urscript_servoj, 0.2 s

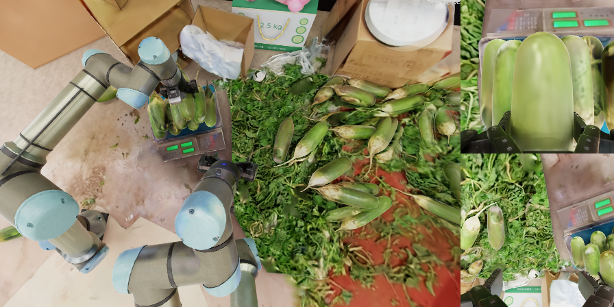R joints -72 -53 -112 -78 80 18, 368 -366 429, 48 -1 -88, 2 100 0, 87. L joints -113 -124 -63 -82 91 -42, 623 -110 223, 4 2 -100, -33 94 0, 70. Camera 278 -426 1029, 17 11 -98, 16 -98 -8
servoj([-1.2567, -0.9203, -1.9519, -1.3662, 1.4020, 0.3119]) # right
rq_move(1) # right
servoj([-1.9798, -2.1583, -1.0977, -1.4249, 1.5941, -0.7353]) # left
rq_move(51) # left

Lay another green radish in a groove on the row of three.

rq_move(0) # right
servoj([-1.9796, -2.1607, -1.1024, -1.4190, 1.5943, -0.7370]) # left
rq_move(108) # left
